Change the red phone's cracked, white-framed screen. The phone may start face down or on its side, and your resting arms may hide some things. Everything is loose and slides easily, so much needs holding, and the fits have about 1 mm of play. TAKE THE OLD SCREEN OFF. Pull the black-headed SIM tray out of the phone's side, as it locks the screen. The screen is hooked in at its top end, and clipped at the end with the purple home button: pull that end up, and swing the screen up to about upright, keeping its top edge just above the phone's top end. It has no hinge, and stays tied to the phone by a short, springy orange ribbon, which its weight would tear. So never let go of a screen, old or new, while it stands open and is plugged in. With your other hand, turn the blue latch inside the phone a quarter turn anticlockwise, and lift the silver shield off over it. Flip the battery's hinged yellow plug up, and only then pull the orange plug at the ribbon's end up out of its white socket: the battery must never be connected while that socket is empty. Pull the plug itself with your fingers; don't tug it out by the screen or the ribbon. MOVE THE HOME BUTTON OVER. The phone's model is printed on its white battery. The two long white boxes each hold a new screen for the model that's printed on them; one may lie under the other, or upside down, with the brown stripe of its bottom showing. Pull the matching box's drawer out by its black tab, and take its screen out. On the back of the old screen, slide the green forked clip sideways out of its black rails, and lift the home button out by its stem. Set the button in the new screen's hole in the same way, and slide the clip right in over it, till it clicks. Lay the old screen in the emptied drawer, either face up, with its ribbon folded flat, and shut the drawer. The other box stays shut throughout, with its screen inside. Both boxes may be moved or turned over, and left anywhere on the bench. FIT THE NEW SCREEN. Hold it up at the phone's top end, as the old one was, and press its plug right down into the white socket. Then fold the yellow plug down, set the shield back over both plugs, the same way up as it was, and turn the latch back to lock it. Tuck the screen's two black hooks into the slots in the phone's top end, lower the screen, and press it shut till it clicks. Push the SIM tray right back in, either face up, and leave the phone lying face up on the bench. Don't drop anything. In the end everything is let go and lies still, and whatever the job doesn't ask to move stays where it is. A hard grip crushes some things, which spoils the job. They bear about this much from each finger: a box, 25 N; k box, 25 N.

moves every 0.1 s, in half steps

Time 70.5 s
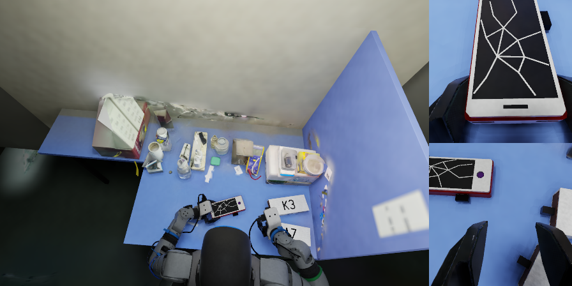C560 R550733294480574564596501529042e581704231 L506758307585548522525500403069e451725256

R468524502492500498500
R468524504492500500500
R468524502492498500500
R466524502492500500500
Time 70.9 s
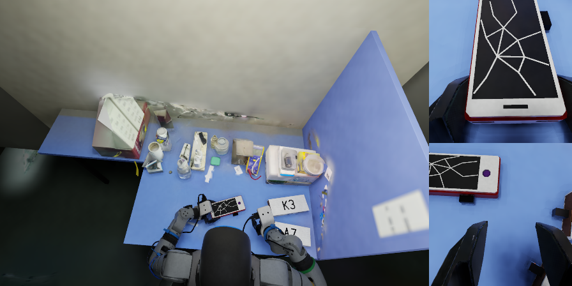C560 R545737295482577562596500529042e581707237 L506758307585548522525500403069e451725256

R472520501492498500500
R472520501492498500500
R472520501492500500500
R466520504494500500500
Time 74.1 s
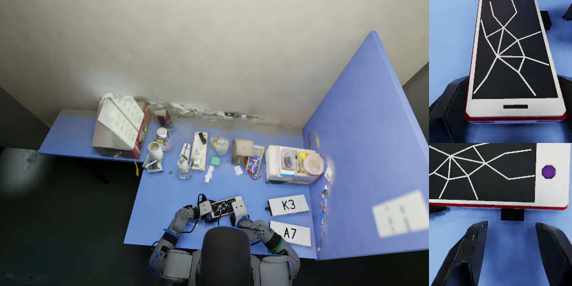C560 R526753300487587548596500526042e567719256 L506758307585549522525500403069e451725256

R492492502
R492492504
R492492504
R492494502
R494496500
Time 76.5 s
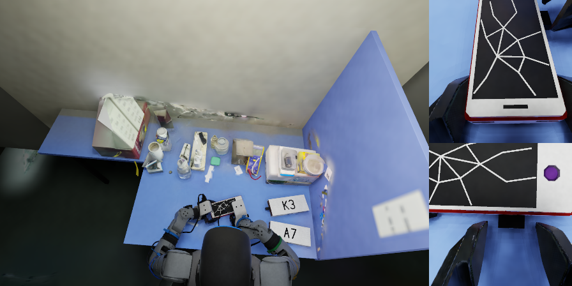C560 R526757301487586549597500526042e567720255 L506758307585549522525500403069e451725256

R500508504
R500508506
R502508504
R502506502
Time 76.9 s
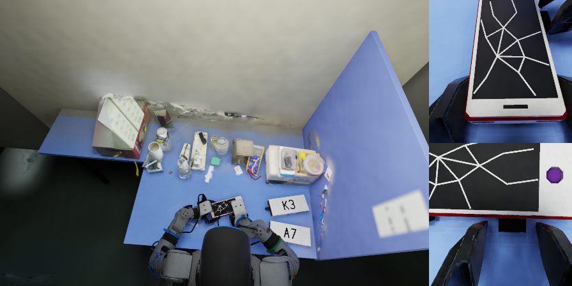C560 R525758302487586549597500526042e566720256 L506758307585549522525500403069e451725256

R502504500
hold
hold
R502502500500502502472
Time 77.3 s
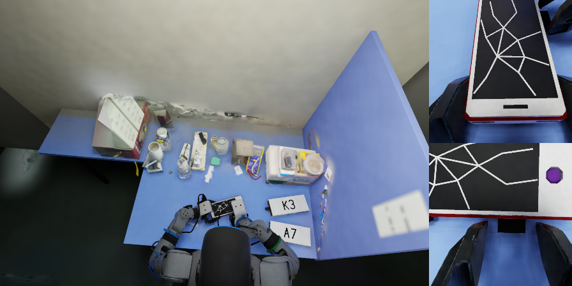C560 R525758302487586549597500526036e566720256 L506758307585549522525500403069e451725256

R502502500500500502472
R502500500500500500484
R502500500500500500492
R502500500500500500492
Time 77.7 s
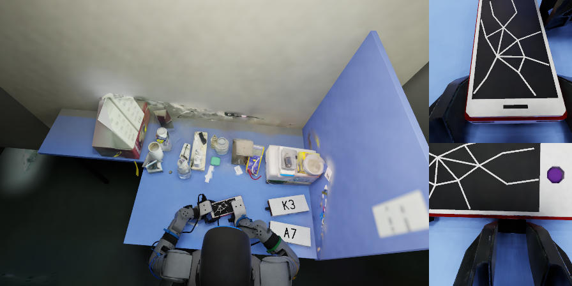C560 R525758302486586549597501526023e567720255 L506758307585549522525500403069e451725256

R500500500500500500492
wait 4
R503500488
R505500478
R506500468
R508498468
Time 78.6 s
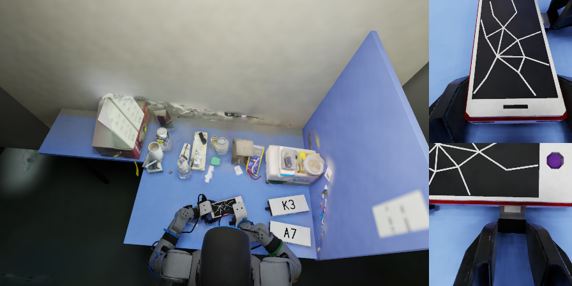C560 R526758298486586549597501525023e568720252 L506758307585549522525500403069e451725256

R508498466
R506496468
R511486479
R514476491
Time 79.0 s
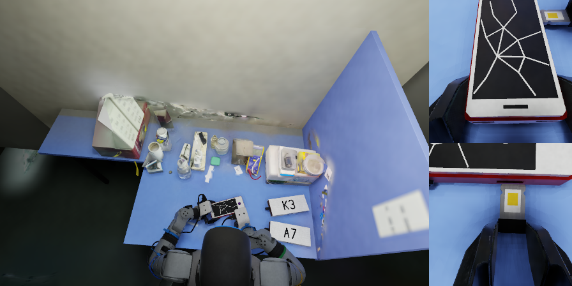C560 R529757294487586550597500525023e570719248 L506758307585549522525500403069e451725256

R516472497
R514472495
R510476498
R514482503498494502490
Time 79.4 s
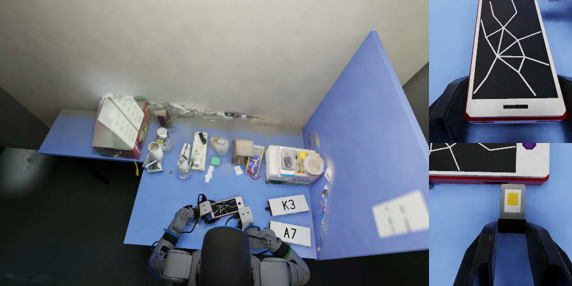C560 R532753294487586550597500525023e573716248 L506758307585549522525500403069e451725256

R520486507500490502490
R527490511500488500490
R525488513500488502490
R525490513498488502490
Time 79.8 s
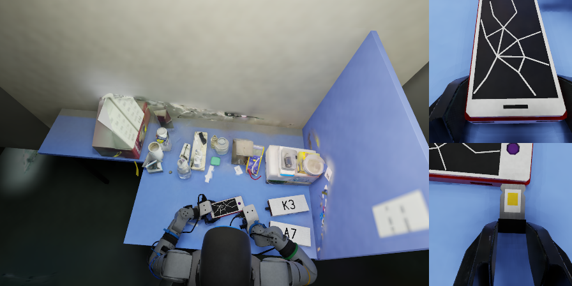C560 R537751296485586549595499532023e578712249 L506758307585549522525500403069e451725256

R521492511498492502490
R517496515500484502490
R517498521500472500490e514480509
R521498523502474496490
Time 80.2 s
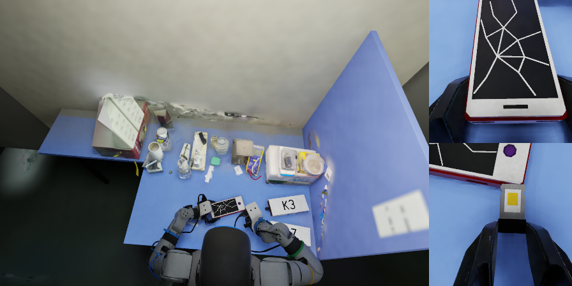C560 R539751297477586546590501543023e581707250 L506758307585549522525500403069e451725256

R523498525502474496490
R525500525502470498490
R525500525502476498490
R523500525502474498490
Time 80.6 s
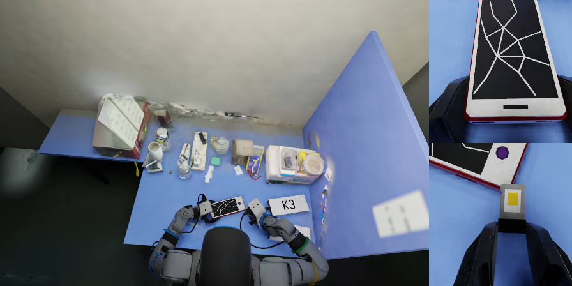C560 R543751300470586541582501558023e584703252 L506758307585549522525500403069e451725256

R519500525502470500490
R523500525504474498490
R521500525504472498490 L496500496500504500490
R521500527502470498490 L490500494500510500490
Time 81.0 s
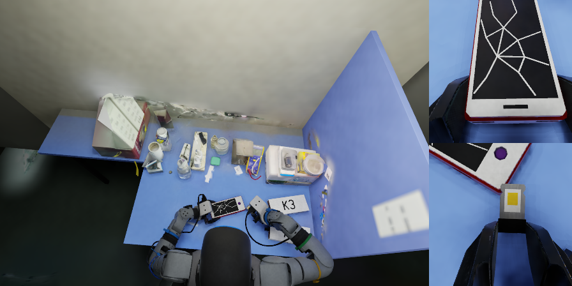C560 R545751303463586535571501571023e585698254 L506758307585549522524501403069e451725256

R523498525504474496490 L490500494500510500490
R521500523502476498490 L488502493498512500490
R521498521502476498490 L490502492498512498490
R523498527504474498490 L488502491498512498490
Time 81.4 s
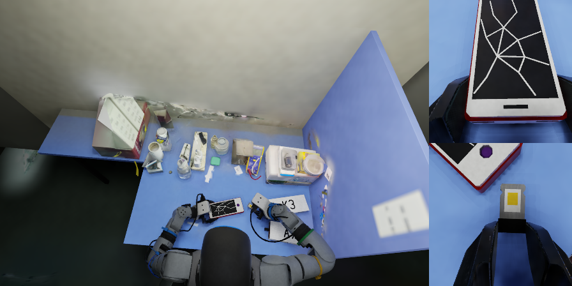C560 R548752306458586529558502581023e586695257 L504758307586548517518501402069e450724257

R521498519504482498490 L492502492498508500490
R519502517504488498490 L492502494498508500490
R517504517504490498490 L492502494498508500490
R517506521504490498490 L492502494498508500490
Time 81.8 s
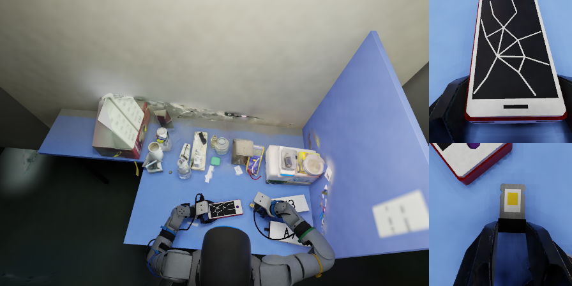C560 R550753308456586525551502586023e586694259 L503758306587548513514501401069e449723258

R513506519504488498490 L494502494498506500490
R513506517504490498490 L494502494498506500490
R511504516504492498490 L494502494
R511502516504494498490 L494502494500506500490
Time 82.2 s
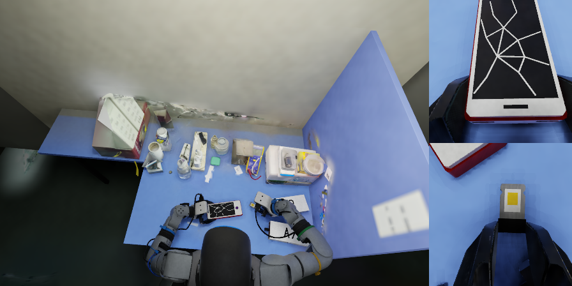C560 R551755309454586522546502589023e585695260 L503758305587548511511501401069e449723258

R509502514504496498490 L496502496
R507502514 L496502496
R505502512 L496502498
R505500512 L496502498
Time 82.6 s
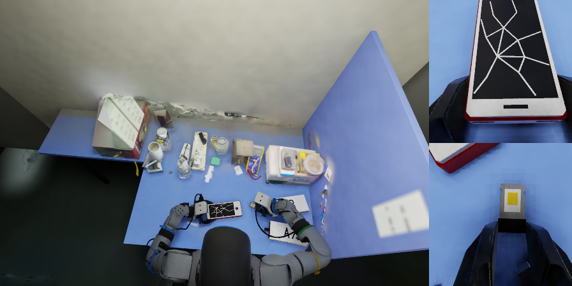C560 R551757309454586521544502590023e584696261 L502758305587548509510502400069e448723259

R507500512 L498502498
R507502512
R507502512
R506504510
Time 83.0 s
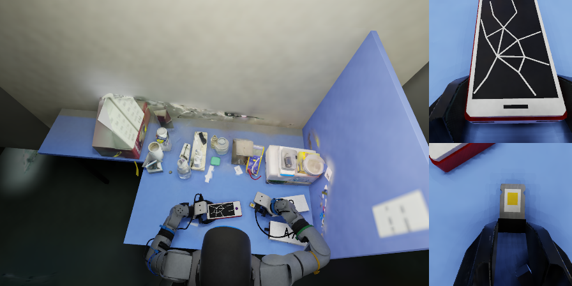C560 R551758309454586521544501590023e584697261 L502758305587548509510502400069e448723259

R506504510
R506504510
R506504510
R506502508
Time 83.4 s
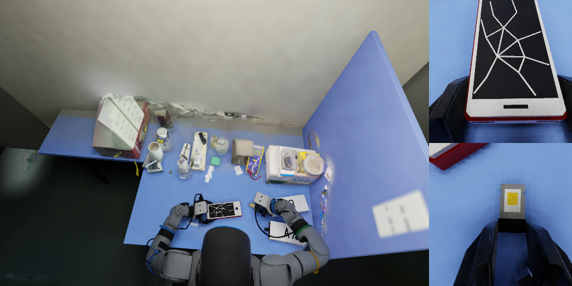C560 R551759309454586521544501590023e584698261 L502758305587548509510502400069e448723259

R506500508
R506498508
R506498508
R506498508
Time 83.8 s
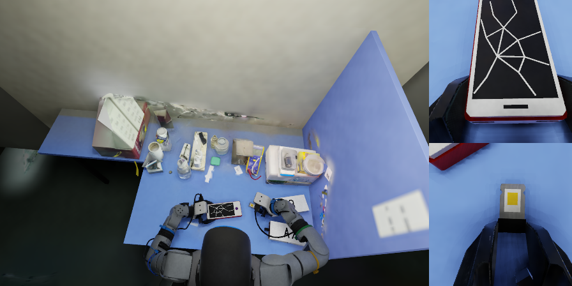C560 R551759309454586521543501590023e584698261 L502758305587548509510502400069e448723259

R506498506
R506498506
R506498506
R504498506
R504498504
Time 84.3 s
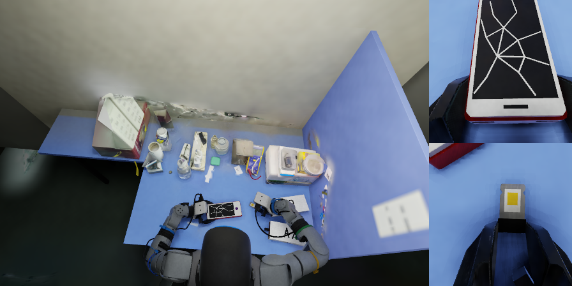C560 R552759310454586522544500590023e584698261 L502758305587548509510502400069e448723259

hold
hold
hold
R500498500502500500514
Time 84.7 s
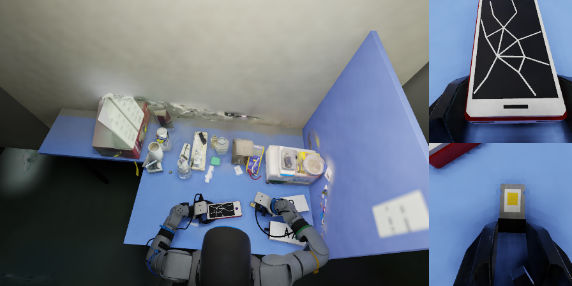C560 R552759310455586522544500590024e584698261 L502758305587548509510502400069e448723259

hold
R498498500500500502496
R498500498500500502489
R498500500500500502493
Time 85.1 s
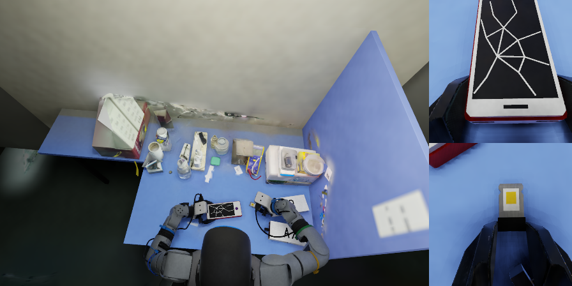C560 R552759310455586523545499589024e584698261 L502758305587548509510502400069e448723259

hold
hold
hold
R498500500500500500515
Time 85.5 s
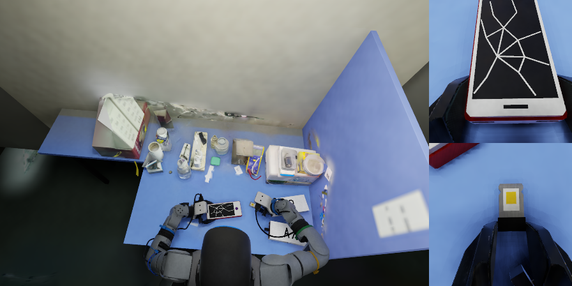C560 R552759310455586523545499590027e584698261 L502758305587548509510502400069e448723259

R498500500500500500515
R498500500500500500510
hold
hold
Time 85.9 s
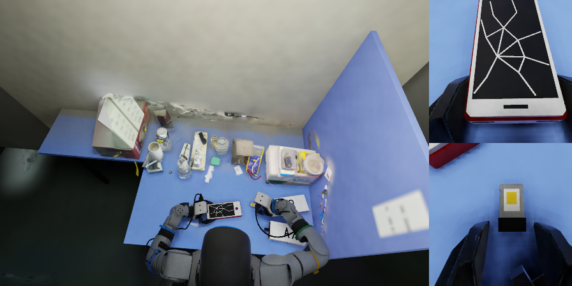C560 R552759310455586523544499590039e584697261 L502758305587548509510502400069e448723259

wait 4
R500468496500496500500
R500436494500492502500
R486440495500484506540
R470462495500478510540
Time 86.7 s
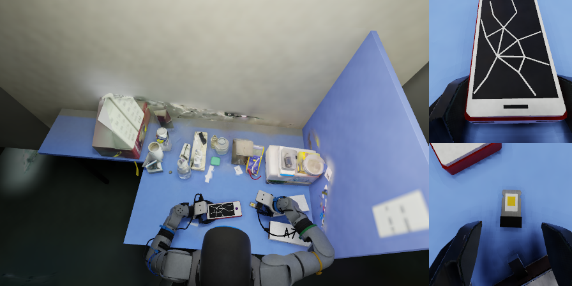C560 R551751310453586521539499592062e585693261 L502758305587548509510502400069e448723259

R466482496500474510527
R480490497500482504508
R484498497500482502500
R482498495500482504500
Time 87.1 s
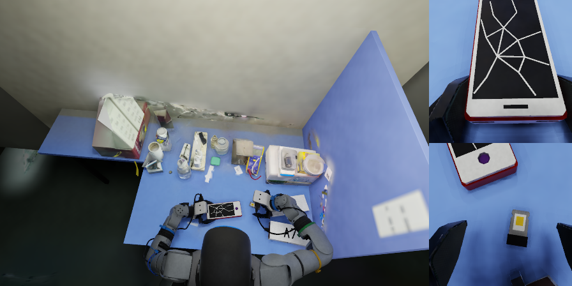C560 R546749309446583515528501596079e585693263 L502758305587548509510502400069e448723259

R478498497502478504500
R482498497502480504500
R482500497500482504500
R484500497500484504500
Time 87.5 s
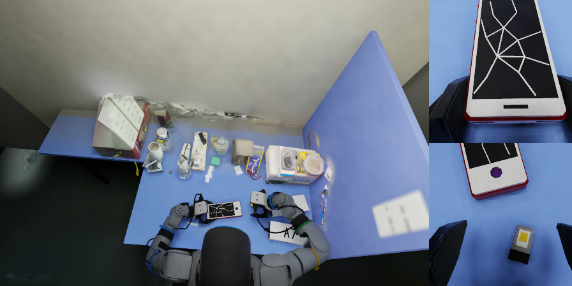C560 R542748309442581509516501599079e584694264 L502758305587548509510502400069e448723259

R486500499500484502500
R488500499502486502500
R490502498500486502500
R490502498500488502500
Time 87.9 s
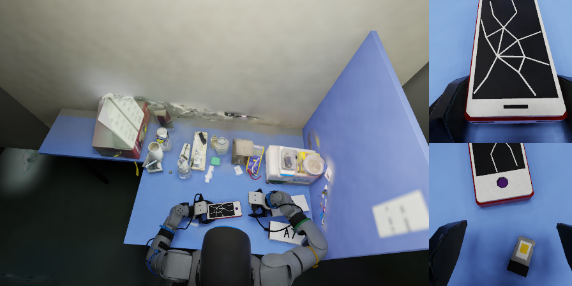C560 R539748309440580504508501600079e582695266 L502758305587548509510502400069e448723259

R492502498500490502500
R494502498500492500500
R494502498500492500500
R494502500502492500500
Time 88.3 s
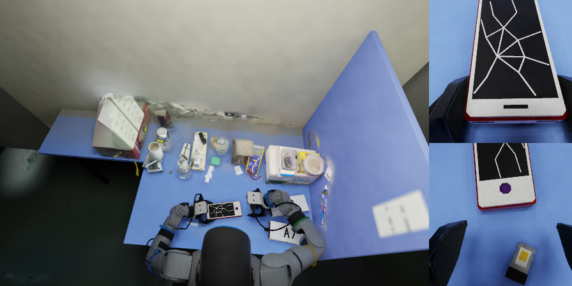C560 R538748308439579501503501600079e582696267 L502758305587548509510502400069e448723259

R494502500502492502500
R494502500500492502500
R494502498500492502500
R494502498500492500500
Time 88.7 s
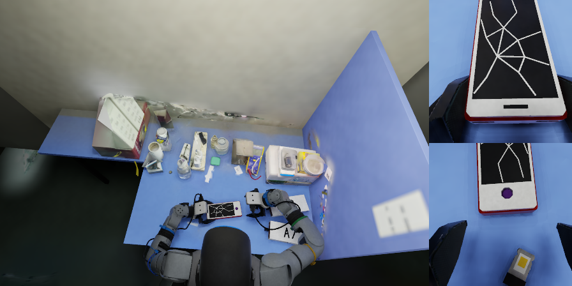C560 R536748308437578499498500600079e581697268 L502758305587548509510502400069e448723259

R494502498500492500500
R492502500500492500500
R494502500500492502500
R494502500502492502500
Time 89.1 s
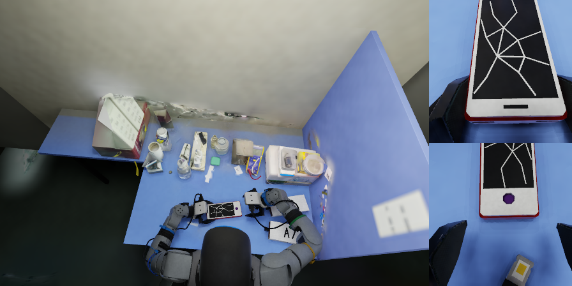C560 R535748308437577496494500600079e580697269 L502758305587548509510502400069e448723259

R496502500
hold
hold
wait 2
R496504500
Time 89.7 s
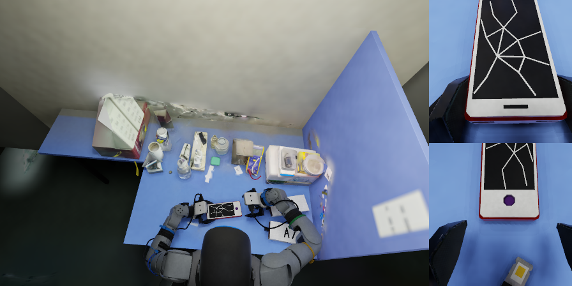C560 R534748308437577495492499600079e580698270 L502758305587548509510502400069e448723259

R492510498
R488512499
R490512498
R494512498498500500500
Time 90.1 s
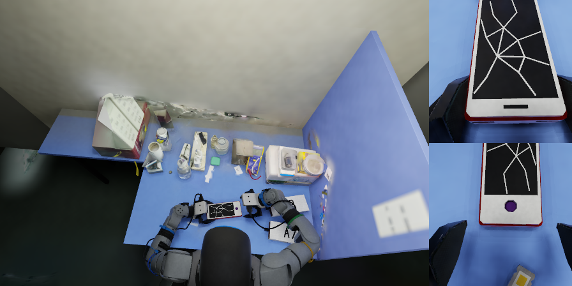C560 R532750308436577495491500600079e579699270 L502758305587548509510502400069e448723259

R494512498
R496510498
R496508498
R496508498
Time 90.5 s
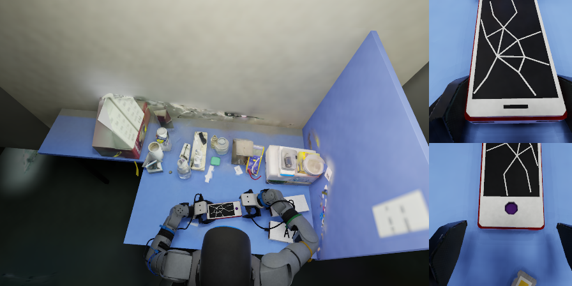C560 R531751307436577494491500600079e578700271 L502758305587548509510502400069e448723259

R494508498
R496510498
R496510498
R496510498498500500500
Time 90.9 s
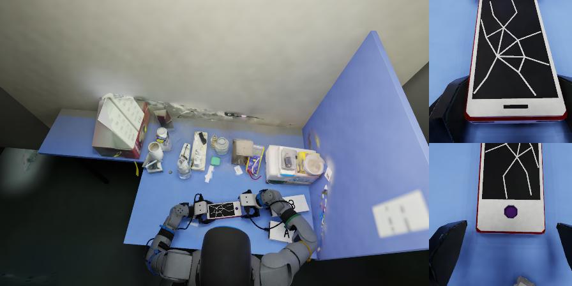C560 R530752307436577494491500600079e577700271 L502758305587548509510502400069e448723259

R496510496
R496508496
R496508498
R494508498
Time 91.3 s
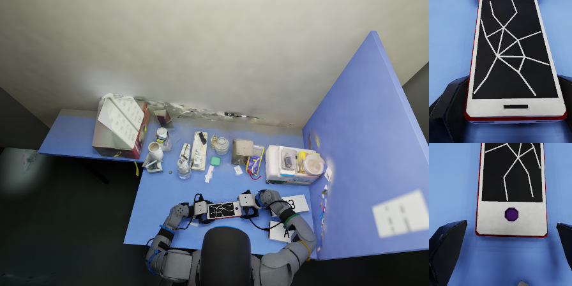C560 R529753307436577494490500600079e577701271 L502758305587548509510502400069e448723259

R494510498
R496508498
R500506498
R500504498
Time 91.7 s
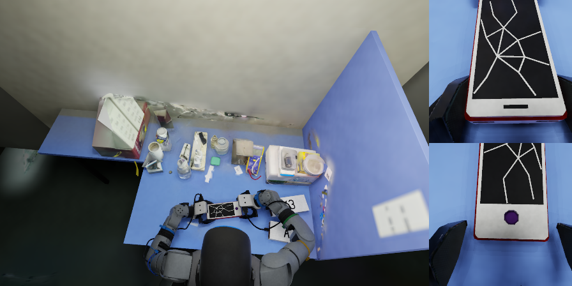C560 R529754307436577494490500600079e576702272 L502758305587548509510502400069e448723259

hold
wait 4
R502502498500498500472
R502500498500498500472
R500500498500498500483
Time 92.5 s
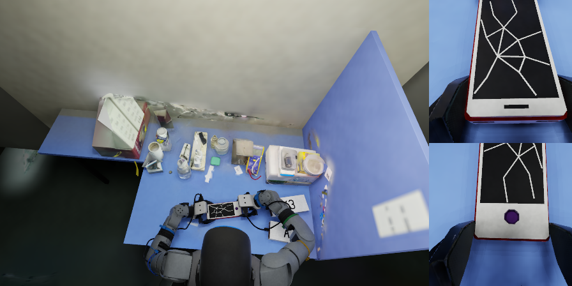C560 R529755307436577494490500600064e576702272 L502758305587548509510502400069e448723259

R500500500500500500489
R500500500500500500489
R500500500500500500489
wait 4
R500496500500500496490
R500492500500500494490
R500488500502500490490
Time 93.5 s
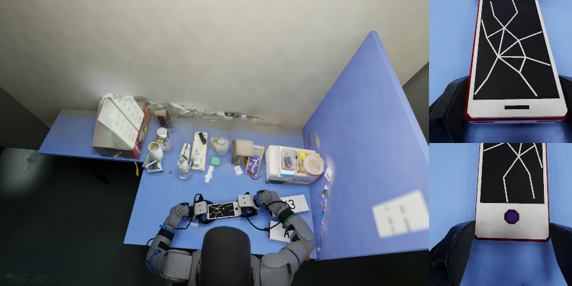C560 R529754307438578493491501600064e576701272 L502758305587548509509501400069e448723259

R500484502502500490490
R500486504504500494490
R500490504
R500494504
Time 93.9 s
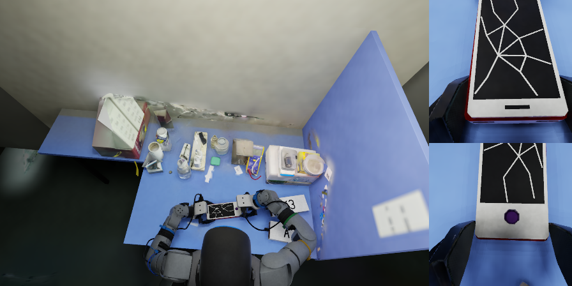C560 R529753307441580494491501600064e577700272 L502758305587548509509501400069e448723259

R500496504
R500496504
R500496504
R500496504
R500496504
R500496504
R500496504
R500498502
R500498502500500500508
hold
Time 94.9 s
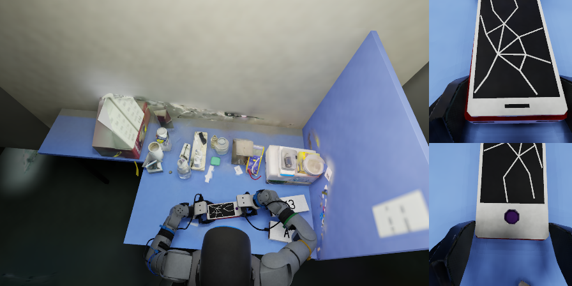C560 R529753307441580494490500600064e577700272 L502758305587548509509501400069e448723259

hold
hold
hold
R500502500500500500514
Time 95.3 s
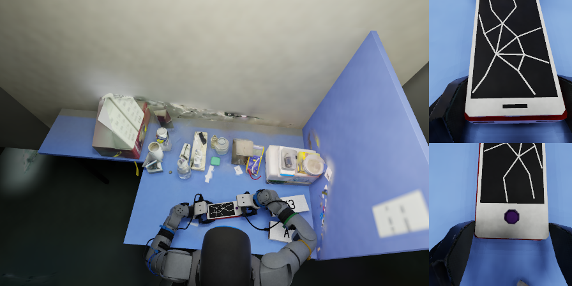C560 R529752307441580494490500600066e577700272 L502758305587548509509501400069e448723259

R500502500500500500514
R500502498498500500509
hold
hold
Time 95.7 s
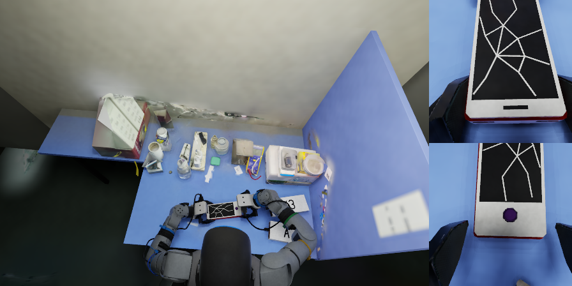C560 R529752307441580494490500600077e577699272 L502758305587548509509501400069e448723259

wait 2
R508486500
R518472501
R524460503
R520456503
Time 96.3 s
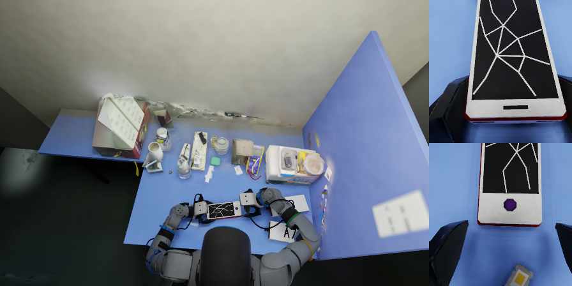C560 R533749308442581494490500600077e579697271 L502758305587548509509501400069e448723259

R512470501
R502484500
R498494500
R500494500
R500494500
